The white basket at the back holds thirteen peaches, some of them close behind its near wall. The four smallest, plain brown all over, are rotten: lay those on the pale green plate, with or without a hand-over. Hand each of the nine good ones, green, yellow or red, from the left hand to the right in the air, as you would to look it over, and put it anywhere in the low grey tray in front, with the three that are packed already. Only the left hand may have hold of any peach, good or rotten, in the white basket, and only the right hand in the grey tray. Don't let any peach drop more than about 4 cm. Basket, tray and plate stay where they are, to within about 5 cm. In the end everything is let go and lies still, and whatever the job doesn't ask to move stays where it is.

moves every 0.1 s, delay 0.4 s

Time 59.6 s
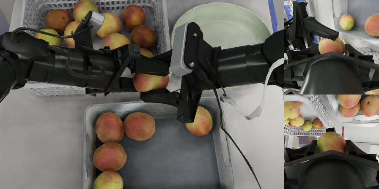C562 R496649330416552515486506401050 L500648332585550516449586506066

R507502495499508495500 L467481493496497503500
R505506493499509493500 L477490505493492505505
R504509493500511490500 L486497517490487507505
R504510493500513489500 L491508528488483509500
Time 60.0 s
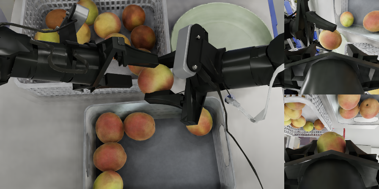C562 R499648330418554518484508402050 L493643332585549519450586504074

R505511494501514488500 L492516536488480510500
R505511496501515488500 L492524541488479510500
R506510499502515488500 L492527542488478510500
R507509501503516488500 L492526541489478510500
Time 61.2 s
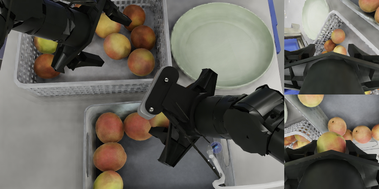C562 R504658318456581539455518413050 L481653354555578530445561443078

R498500509509508490500 L495507514498488508500
R497500509508507491500 L495505513500490508500
R497500509508506491500 L495503513500490508500
R498500510508505491500 L495502513501491507500
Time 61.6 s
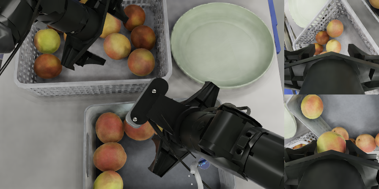C562 R506660315474585546445526421050 L480659359541586529452547426078

R499498512508502492500 L495500511503494506500
R499498512509502492500 L495500510503494506500
R499498511509502491500 L495500511502494507500
R500498512509502491500 L496499511502494507500
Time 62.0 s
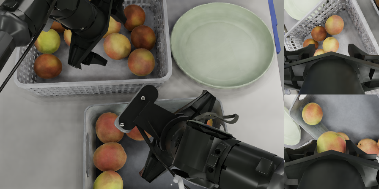C562 R506662313489586549438533428050 L479663361531592525460537416078

R500497513508500493500 L495497509504496506500
R499495514508498495500 L495494508506499505500
R499494516508497496500 L495493508507500504500
R499494516508497496500 L495492508507500504500
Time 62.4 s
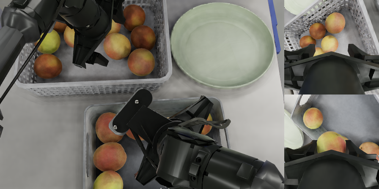C562 R506663312497586550436537433050 L479665363526594523465531412078

R500495515508497496500 L495493508507500504500
R500495513508497496500 L497493507506500502500
R500495511506497497500 L498493506505500501500
R500496508504498498500 L499495503503500500500
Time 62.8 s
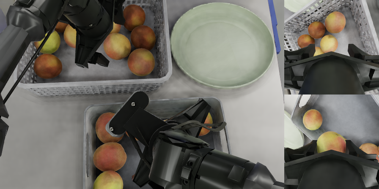C562 R506663312500586550436538434050 L479666363524595522467529410078

R500497505503498499500 L499498501
R499498503
R499499502
hold
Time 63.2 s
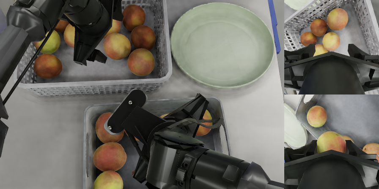C562 R506662314502584554438544435050 L478665364522594526466532412078

hold
hold
hold
R502511504 L502510504499500501495
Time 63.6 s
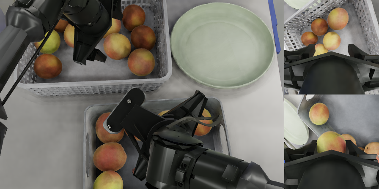C562 R506662315501583556439545435050 L478665364522594527466533412078

R503522509 L504520507498501502495
R504528512 L506526509497501502492
R504528512 L506527509497501502494
R504522510 L506522508
R503517508 L505517507
R504513506 L504512506
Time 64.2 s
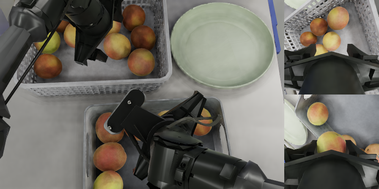C562 R506665317501582557440545434050 L478668365521594526466532412073

R504511505 L503509505
R504510504 L503508504
R504510504 L503508504
R504510504 L503508504
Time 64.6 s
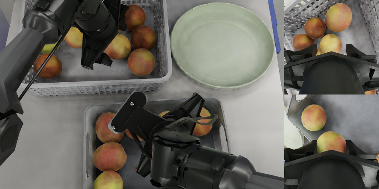C562 R506673320500582557440546434050 L480675367520595523465529411068

R504509503 L502508503
R504507502499502501514 L502506502499500500495
R504505501499502501511 L502504502499501500495
R504503501499502501505 L502502502500501500491
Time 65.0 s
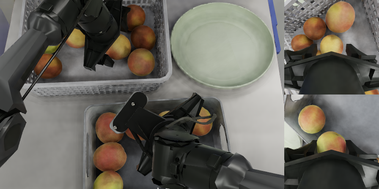C562 R507675322500582557440546434050 L480678368520595523465529411068

R505503499 L501501500500501500491
R505503499 L501500500499500500491
R505503498499503499500 L501500500499500500491
R505503498 L501500500499501500491
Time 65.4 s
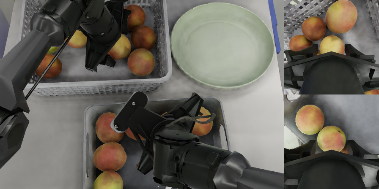C562 R506677323499582557440545434061 L480680369520595523465529411062

R505503499 L501501498499501500491
R503502499 L500500498499500500491
R502502499 L500500498499500500491
R502501499 L500500498499500500495
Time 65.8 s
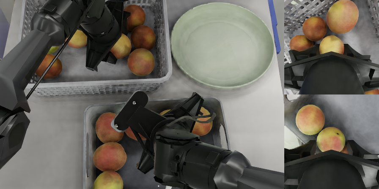C562 R506677323499582557440545434061 L481680370520595523465529411053

R502501499 L500500498499500500495
L500500499500500500495
L501500500500500500506
hold
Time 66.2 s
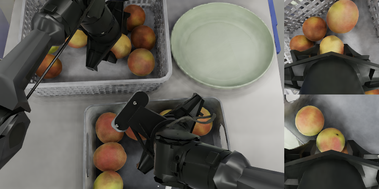C562 R507678323499582557439545435061 L481680370520595523465529411049

hold
hold
R500495495 L500490500
R501490491 L500481500502500499500
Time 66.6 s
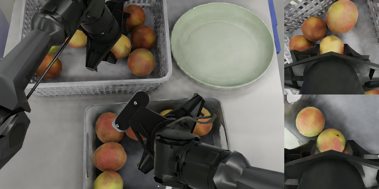C562 R507678323500582557439545435061 L481680369520595523465528411050

R502478482500499501500 L501462497507501497500
R502467476 L503444495511502494500
R500463481500493506500 L509443484514508492500
R500464489499489510500 L515451476516514490500
R499470499499485512500 L519465471516517490500
R496475506500484514500 L521472470515518490500
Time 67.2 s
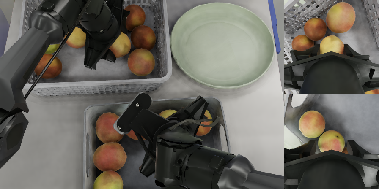C562 R508676321502583556438545436061 L480677369520595523464528411050

R492484507501487511500 L516480482512513492500
R490484508501487513518 L516480483512513492500
R489482510501486515518 L517479480513515491500
R488477512501483518509 L518480477515518489500
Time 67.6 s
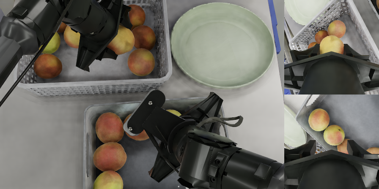C562 R511664316490584554440538429061 L484660358533589532455544422050

R486475513502483519500 L519480477515519488500
R485473514503483520500 L518483481515518488500
R485472515504484521500 L516485484515517489500
R486470518505485521500 L514489487515517489500
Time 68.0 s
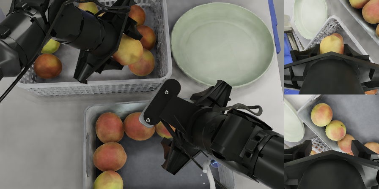C562 R512661318475584548446530421078 L489655349545583533445555437050

R487468519505487522500 L512491489514516488500
R489467519503487522500 L510494492514516488500
R489470519502487522500 L507496495512514489500
R490476516501491518500 L505498499509510491500
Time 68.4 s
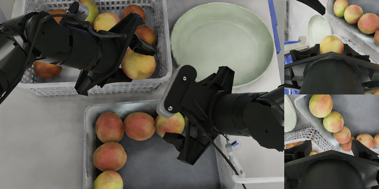C562 R510657320453580537460518410079 L495650339562573530439569461050

R490478514501492517500 L505499499506509492500
R490478512500494516500 L505500497504508492500
R490478511500494516500 L505502496502508493500
R490478510499494515500 L505503496501508493500
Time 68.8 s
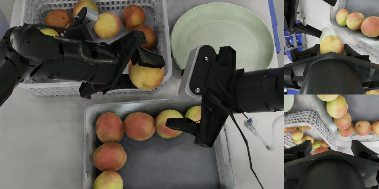C562 R509651323434570528473513405079 L498648334574562526440579485050

R490480508499497513500 L504503498499505494500
R490480508499497514500 L504505498499505493500
R490478508498496515500 L505505497499506493500
R490478508498496515500 L505505498499506493500
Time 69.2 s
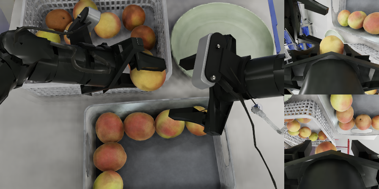C562 R509648326426564521481511402079 L499647333579556524443582499050

R490480506499498513500 L504504499497504494500
R490481504499500511500 L503503499496502495500
R490482504499501510500 L503502500495500495500
R490482504499501510500 L503502500495500495500
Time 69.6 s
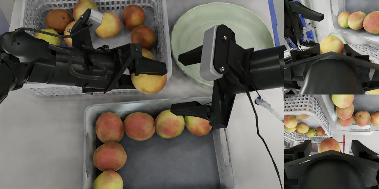C562 R509647328421560516486508401079 L499647332582553520445583507050

R490483504499501510500 L503502500495500495500
R492485503499502509500 L502501500495500496500
R494488503499502507500 L502500499497500497500
R495491502499501505500
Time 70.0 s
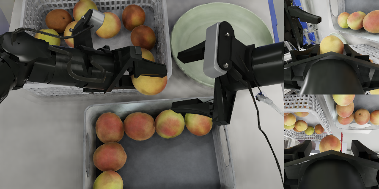C562 R509646328420558514488508401079 L500648332583552519446583509050

R497494501
R498497500
hold
hold
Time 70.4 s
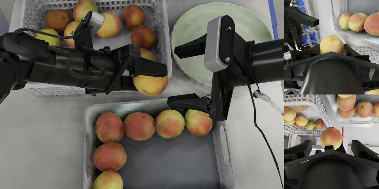C562 R507643329416553515487506401079 L500648332585550518449586506050

hold
R495504500
R489508501
R484510502
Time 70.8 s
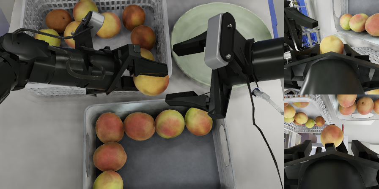C562 R507642329415551515486506401079 L500648332585549517449586506050

R483511503
R485510503502501499500
R488508503
R492506503
R493506502501501499495
R493506502501501499495
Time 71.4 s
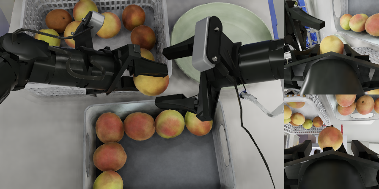C562 R502645329415551513487504401079 L500648332585549517449586506050

R492505502
R493504502
R495503502502500499495
R496502502502500499495
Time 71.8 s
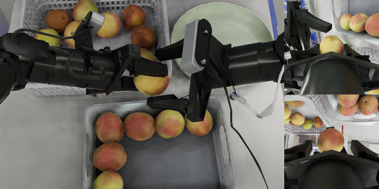C562 R499647330415551514487505401076 L500648332585549517449586506050

R498500501502500499491
R498499501502500499491
R499498501502500499491
R499498501502500499491
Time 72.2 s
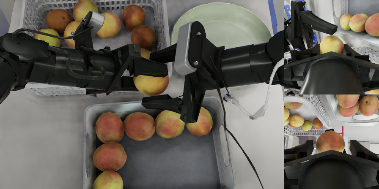C562 R497649330415551514486504401071 L500648332585549517449586506050

R500499501502500499491
R500499500502500499491
R500500499501500499491
R500500499501500499491
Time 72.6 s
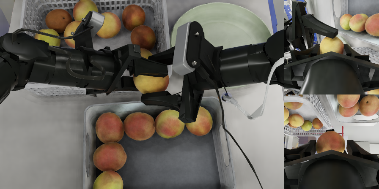C562 R497649330415551514486504401058 L500648332585549517449586506050

R501499499501500499491
R501499499501500500491
R501499500501500500495
R501500499500500500495
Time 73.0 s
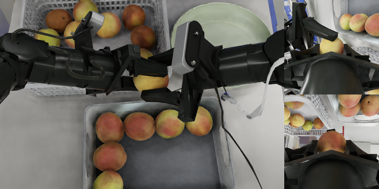C562 R497649331416552515486505401051 L500648332585549517449586506050

R500499499500500500495 L499500501499500500525
R500499499500500500506 L499500500499500500525
R504498498 L490495498500500500514
R507495497499501500500 L481490497
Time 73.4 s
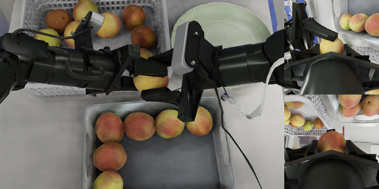C562 R497649331416552515486505401050 L500648332585549517449586506050

R508496494496502499500 L469487498503502503500
R507498492494503498500 L462488499505505506500
R505500492493503499500 L468492500505505506500
R502504490490505498500 L478499509509508509507
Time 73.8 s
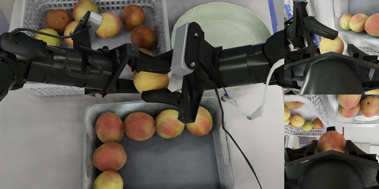C562 R497649330416552515486506401050 L499647332586549517450586505074

R499506488488506497500 L485505516513511512507
R497507486487507496500 L489511522515513514500
R497508487487508496500 L490516525516513516500
R498509488487508496500 L491518526516513516500
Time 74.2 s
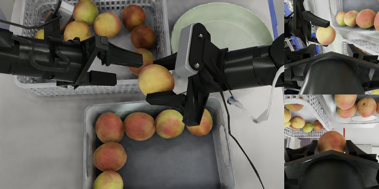C562 R499648328418555516484504401050 L488643332584551517447584510076

R498509489487509495500 L491517527517513516500
R498509490488509495500 L491516527517513516500
R498509490488509495500 L491515527517513516500
R498509490488509495500 L492514527518513516500
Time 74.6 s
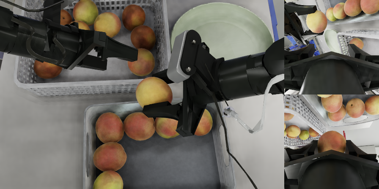C562 R498650323421560513478492403050 L485645339579560514439573530081

R499510491488510494500 L493513526518514516500
R499510492488510494500 L494512526518514516500
R499510492489510494500 L494511527518514515500
R499509492489509495500 L494510528519514515500
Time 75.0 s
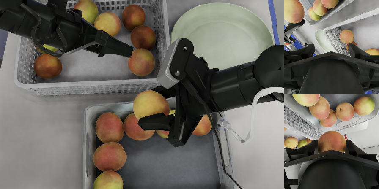C562 R497652317426566510471481406050 L481649347570570513434556550081

R499509492489509495500 L494510528519514516500
R498509492489509494500 L493509528520514516500
R498509492489509494500 L493507529520514516500
R498508492489508494500 L493506530520514516500
